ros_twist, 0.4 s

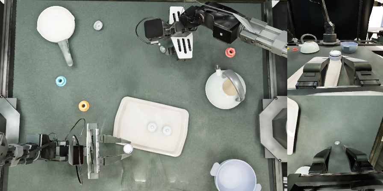R 255 -80 49, -6 32 -94, 99 14 -2, 38. L -55 40 96, 1 -100 8, -100 -1 0, 24. Camera 7 17 856, 11 -3 -99, 0 -100 3

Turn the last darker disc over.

right_twist: {linear: {x: 0.001, y: 0.003, z: 0.009}, angular: {x: -0.67, y: -0.12, z: 0.13}}
right_gripper: {position: 0.039}
left_twist: {linear: {x: 0.000, y: 0.000, z: 0.000}, angular: {x: 0.00, y: 0.00, z: 0.00}}
left_gripper: {position: 0.015}
